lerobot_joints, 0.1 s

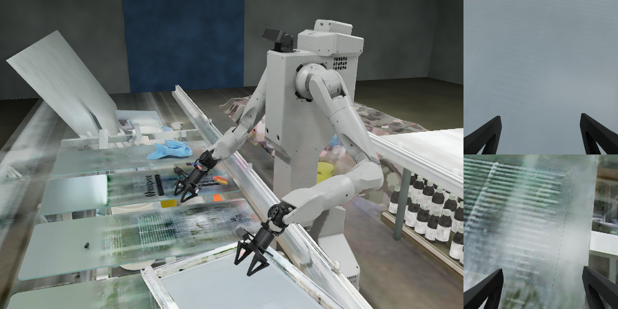R joints -26 -16 54 91 -65 -34 -55, 617 56 72, 70 11 -71, 15 -99 0, 72. L joints -13 42 14 -87 40 40 2, 540 634 63, 69 15 -71, 19 -98 -3, 71. Camera 977 1693 880, -33 -88 -34, -94 35 0
{"right_j1.pos": -25.9, "right_j2.pos": -16.4, "right_j3.pos": 54.2, "right_j4.pos": 90.7, "right_j5.pos": -65.3, "right_j6.pos": -34.0, "right_j7.pos": -54.7, "right_grip.pos": 80, "left_j1.pos": -12.8, "left_j2.pos": 42.3, "left_j3.pos": 14.3, "left_j4.pos": -87.2, "left_j5.pos": 40.5, "left_j6.pos": 40.3, "left_j7.pos": 1.8, "left_grip.pos": 79}

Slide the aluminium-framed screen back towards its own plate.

{"right_j1.pos": -25.9, "right_j2.pos": -16.4, "right_j3.pos": 54.2, "right_j4.pos": 90.7, "right_j5.pos": -65.3, "right_j6.pos": -34.0, "right_j7.pos": -54.7, "right_grip.pos": 81, "left_j1.pos": -7.9, "left_j2.pos": 38.3, "left_j3.pos": 9.6, "left_j4.pos": -90.2, "left_j5.pos": 41.3, "left_j6.pos": 42.8, "left_j7.pos": -5.0, "left_grip.pos": 81}
